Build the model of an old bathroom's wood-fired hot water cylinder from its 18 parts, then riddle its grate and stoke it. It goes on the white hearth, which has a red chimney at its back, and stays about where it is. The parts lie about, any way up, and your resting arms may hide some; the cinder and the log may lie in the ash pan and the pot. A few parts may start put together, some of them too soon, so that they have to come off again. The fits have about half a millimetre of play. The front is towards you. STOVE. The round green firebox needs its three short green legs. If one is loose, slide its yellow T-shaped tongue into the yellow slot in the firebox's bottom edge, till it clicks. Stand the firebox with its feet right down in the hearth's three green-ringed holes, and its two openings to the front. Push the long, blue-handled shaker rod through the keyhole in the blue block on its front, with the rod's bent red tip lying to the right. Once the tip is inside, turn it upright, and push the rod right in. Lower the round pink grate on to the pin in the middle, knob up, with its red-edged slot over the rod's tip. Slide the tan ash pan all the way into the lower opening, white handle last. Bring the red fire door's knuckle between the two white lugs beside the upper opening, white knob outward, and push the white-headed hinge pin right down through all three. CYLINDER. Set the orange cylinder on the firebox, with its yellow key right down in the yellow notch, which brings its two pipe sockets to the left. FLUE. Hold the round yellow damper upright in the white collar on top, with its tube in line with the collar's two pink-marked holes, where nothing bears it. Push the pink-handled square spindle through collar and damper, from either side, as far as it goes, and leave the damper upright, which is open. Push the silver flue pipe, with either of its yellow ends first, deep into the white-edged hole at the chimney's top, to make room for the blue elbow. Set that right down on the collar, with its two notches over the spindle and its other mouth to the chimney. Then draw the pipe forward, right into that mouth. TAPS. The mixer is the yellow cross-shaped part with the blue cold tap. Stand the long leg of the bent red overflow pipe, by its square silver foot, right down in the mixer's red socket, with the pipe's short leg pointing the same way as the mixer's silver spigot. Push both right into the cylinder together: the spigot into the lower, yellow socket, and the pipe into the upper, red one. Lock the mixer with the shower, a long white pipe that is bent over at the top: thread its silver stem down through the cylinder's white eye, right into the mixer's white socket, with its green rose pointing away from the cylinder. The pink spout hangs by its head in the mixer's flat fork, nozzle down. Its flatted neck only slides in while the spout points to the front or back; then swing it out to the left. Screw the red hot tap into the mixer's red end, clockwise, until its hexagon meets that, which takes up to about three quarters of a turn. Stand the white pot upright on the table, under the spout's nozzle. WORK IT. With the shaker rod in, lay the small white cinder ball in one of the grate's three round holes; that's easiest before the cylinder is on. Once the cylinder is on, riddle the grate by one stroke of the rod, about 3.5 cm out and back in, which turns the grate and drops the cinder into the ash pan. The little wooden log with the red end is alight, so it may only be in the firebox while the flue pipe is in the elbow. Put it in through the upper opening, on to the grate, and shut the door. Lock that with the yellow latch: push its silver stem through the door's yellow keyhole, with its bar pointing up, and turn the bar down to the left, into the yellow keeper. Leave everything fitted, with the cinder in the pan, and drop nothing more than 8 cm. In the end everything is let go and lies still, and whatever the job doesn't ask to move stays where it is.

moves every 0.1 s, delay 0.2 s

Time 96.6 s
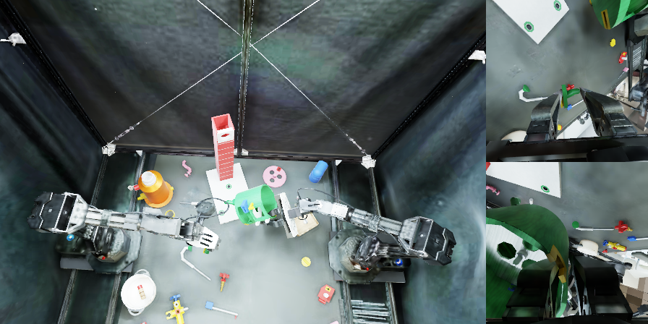C564 R525762321419558494470468590004 L486767302547588500582457462035

R501505501 L498503497511520498490
R501505502 L499502498511520497490
R501505502 L499503498511520497490
R501505502 L500503498512520498490
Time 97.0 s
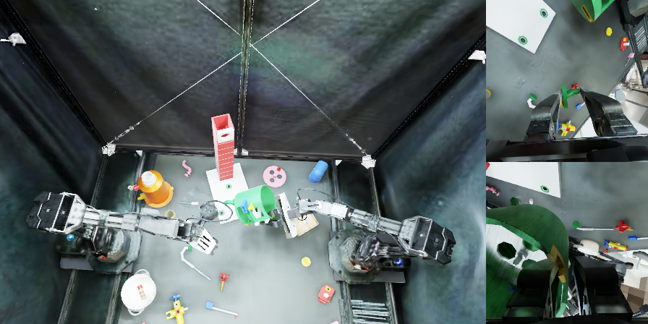C564 R525763321419558494470468590004 L486767302549587500569461439035

R501504502 L500503498512520498490
R501505502 L501505497512521499490
R501504502 L502506497512521500490
R501504502 L502506497512520500490
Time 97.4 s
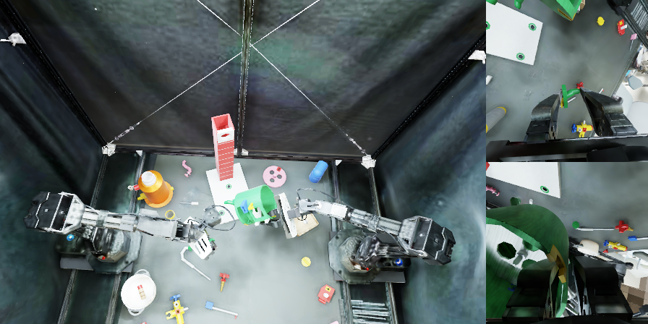C564 R525763321419558494470468590004 L487766302552585500551469420035

R501504501 L503507497512520500490
R501504502 L506504497512520499490
R501504502 L508503497513520499490
R501504502 L509503496513520499490
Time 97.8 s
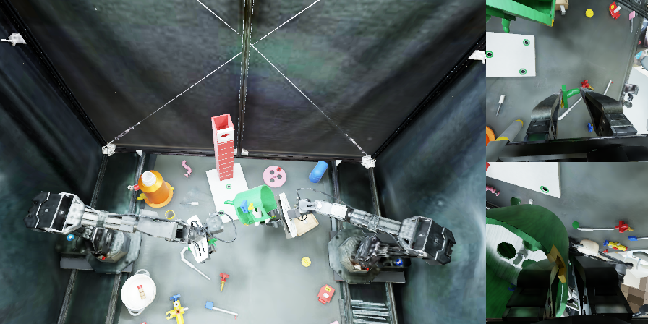C564 R525763321419558494470468590004 L488766302554584500529482406035

R501504502 L510502496512520499490
R501504502 L511502496512519499490
R501503501 L511503497512519499490
R501502501 L512502497513519499490
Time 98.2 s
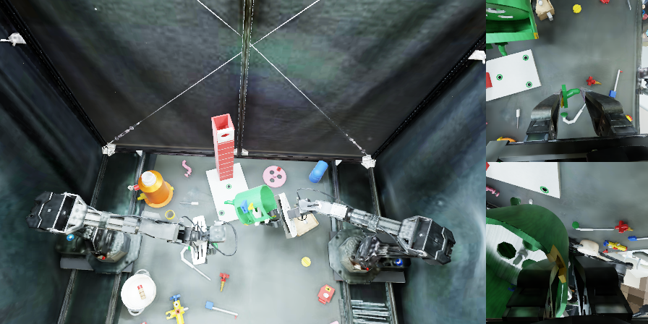C564 R525763321419558494470468590004 L489767301554584501506497400035

L512502496512519500490
R501502501 L512502496512519500490
R501502501 L513502496512520500490
L513502497513519500490
